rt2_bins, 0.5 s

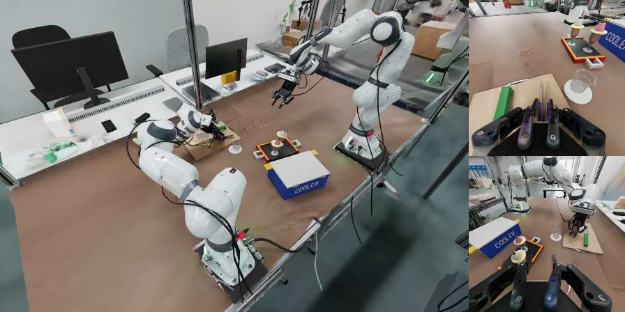R 414 -224 217, -13 81 -57, 99 16 0, 45. L 563 83 34, -28 -63 -72, -91 41 0, 27. Camera -352 753 964, 55 -46 -70, -64 -77 0

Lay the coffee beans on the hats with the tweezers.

0 128 128 128 128 128 128 119 128 128 124 128 129 129 175
